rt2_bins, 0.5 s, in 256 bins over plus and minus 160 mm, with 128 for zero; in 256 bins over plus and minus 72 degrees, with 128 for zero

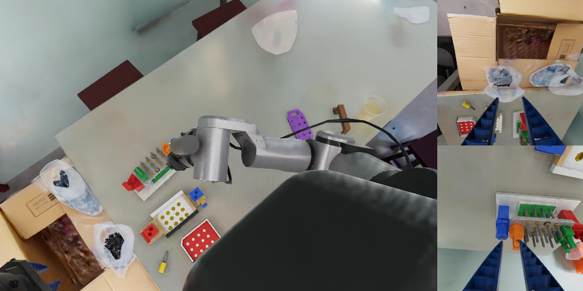R 431 -92 135, 47 7 -88, -19 98 -3, 24. L 350 311 190, 15 -5 -99, 99 9 14, 35. Camera 142 -1 886, 28 -23 -93, -64 -76 0

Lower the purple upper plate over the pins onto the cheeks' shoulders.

0 91 40 107 102 147 196 85 128 128 128 128 128 128 168
